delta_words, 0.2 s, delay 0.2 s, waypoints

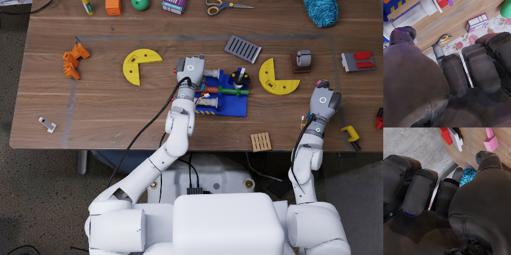R 477 1184 493, 53 72 45, -37 67 -64, 30, tips -58 -148 230, -55 -185 229, -25 -142 130, -7 -151 124, 12 -154 121. L 35 1152 568, 6 90 42, -19 -41 89, 35, tips -55 143 227, -55 188 228, -20 146 129, -1 148 123, 18 153 118. Camera 1279, 0 96 29, 100 0 0

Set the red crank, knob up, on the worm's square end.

R right 57 down 8 near 17 tipaway 4 cw 12 tipleft 13 open 3t500499500i500500500 L right 0 tipaway 0 open 1t500501500i501498500
